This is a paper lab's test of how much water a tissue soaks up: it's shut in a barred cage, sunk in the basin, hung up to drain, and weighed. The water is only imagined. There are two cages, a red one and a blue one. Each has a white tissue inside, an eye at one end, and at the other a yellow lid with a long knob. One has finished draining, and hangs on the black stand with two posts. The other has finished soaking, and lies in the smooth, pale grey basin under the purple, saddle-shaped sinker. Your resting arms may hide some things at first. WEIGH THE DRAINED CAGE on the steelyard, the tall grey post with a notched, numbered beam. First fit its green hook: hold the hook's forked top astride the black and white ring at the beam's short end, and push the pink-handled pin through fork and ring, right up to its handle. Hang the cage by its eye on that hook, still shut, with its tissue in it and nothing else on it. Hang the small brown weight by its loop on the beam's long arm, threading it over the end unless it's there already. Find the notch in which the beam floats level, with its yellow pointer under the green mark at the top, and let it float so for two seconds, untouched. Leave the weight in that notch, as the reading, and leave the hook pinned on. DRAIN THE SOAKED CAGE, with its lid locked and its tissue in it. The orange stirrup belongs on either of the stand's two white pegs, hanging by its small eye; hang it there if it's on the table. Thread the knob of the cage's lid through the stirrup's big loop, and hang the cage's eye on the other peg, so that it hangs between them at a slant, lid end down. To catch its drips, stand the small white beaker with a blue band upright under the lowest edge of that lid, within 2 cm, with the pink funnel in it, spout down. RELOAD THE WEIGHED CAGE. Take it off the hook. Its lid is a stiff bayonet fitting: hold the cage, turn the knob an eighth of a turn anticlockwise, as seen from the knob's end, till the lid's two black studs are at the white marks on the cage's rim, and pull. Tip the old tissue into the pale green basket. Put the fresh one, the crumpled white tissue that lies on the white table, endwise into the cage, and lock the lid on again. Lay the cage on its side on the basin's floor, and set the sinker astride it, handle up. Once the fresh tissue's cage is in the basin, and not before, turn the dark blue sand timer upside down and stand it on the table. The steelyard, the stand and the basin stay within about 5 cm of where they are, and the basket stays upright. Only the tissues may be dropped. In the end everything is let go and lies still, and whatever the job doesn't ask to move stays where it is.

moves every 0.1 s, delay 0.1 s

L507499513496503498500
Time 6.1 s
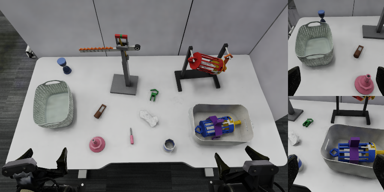C562 R566657280480547586598502522100 L421654281497551586600502503100

L513497527492506496500
L512496525494505496500
L517494528495505496500
L520495532494506496500
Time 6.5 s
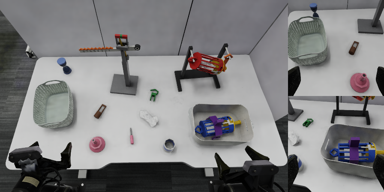C562 R566657280480547586598502522100 L425655288503560580600499497100

L525497538492508495500
L521495530495506496500
L522499529496505496500
L525503529495504497500
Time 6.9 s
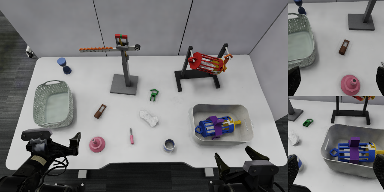C562 R566657280480547586598502522100 L432657296512566574599494489100

L527507533494504497500
L521503527496502497500
L524506525496503498500
L529510524495504497500
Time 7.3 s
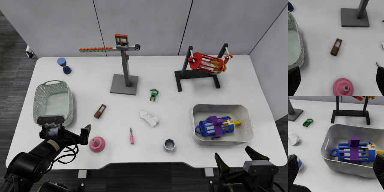C562 R566657280480547586598502522100 L438661304516572567599492486100

L533514526494504497500
L525509522497503498500
L526509522498502499494
L529511523497502499494
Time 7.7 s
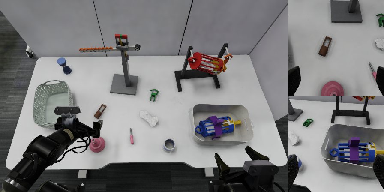C562 R566657280480547586598502522100 L448668311519578560598490482096

L533514525496503500500
L527510521498502499500
L528510521499502500493
L531511522499502500493
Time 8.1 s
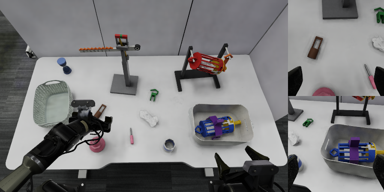C562 R566657280480547586598502522100 L456674317519582554598490481089

L535514525498502500500
L528510520
L529510521500501500490
L532511522500501501490
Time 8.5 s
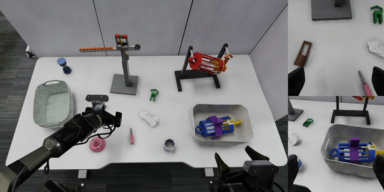C562 R566657280480547586598502522100 L465679323518584551598492479081

L537513525499501502495
L529509520
L529510520499501501491
L531513521499501501491
